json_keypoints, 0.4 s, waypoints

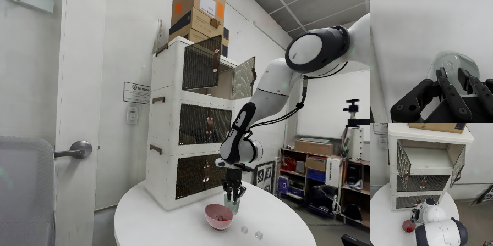R 589 -60 59, 0 0 -100, -100 0 0, 27. Camera 148 564 442, 82 -57 -2, -57 -82 7
{"arm": {"points": [589.1, -59.1, 179.3, 612.8, -59.6, 59.3, 565.4, -59.5, 59.3]}}

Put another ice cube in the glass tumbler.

{"arm": {"points": [574.8, -52.2, 225.2, 598.6, -52.6, 105.2, 550.8, -52.5, 105.3]}}
